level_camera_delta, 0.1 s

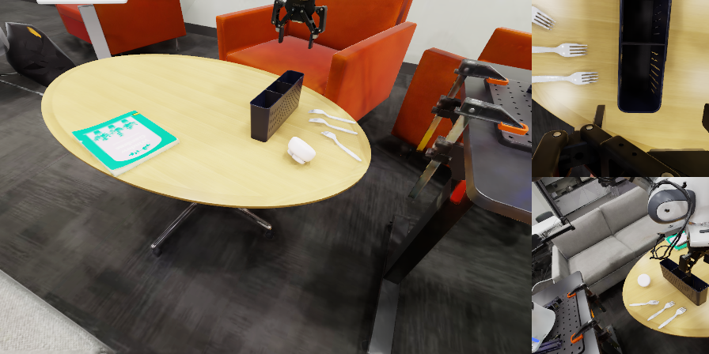R 93 251 800, -3 100 -5, -90 -1 44, 88. Camera 453, 2 70 71, 100 -3 0

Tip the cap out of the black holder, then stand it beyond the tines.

R501500500500501499501
